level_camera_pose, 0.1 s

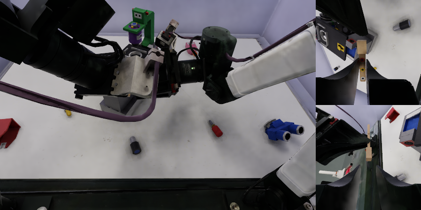R -31 308 301, -99 2 -17, -7 85 53, 32. L -95 290 291, 43 80 42, -10 50 -86, 13. Camera 483, 2 76 65, 100 -3 0
R492577325401502483493585553032 L476573323543580542490550414013

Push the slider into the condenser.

R490576327402502483492585553031 L476573323543580542490550414000
